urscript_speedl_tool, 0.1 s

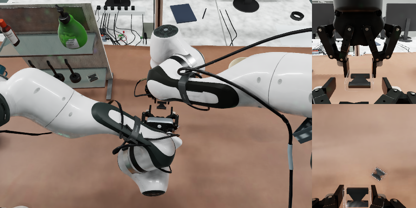R 29 705 451, 0 100 0, 100 0 -10, 52. L 25 706 423, 9 20 97, 100 0 -9, 85. Camera 887, 0 85 53, 100 -1 0

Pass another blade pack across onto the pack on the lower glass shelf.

speedl(in_tool([0.000, 0.000, 0.000, 0.00, 0.00, 0.00]), a=5) # right
rq_move(222) # right
speedl(in_tool([-0.006, 0.004, 0.000, 0.00, 0.00, 0.00]), a=5) # left
rq_move(15) # left
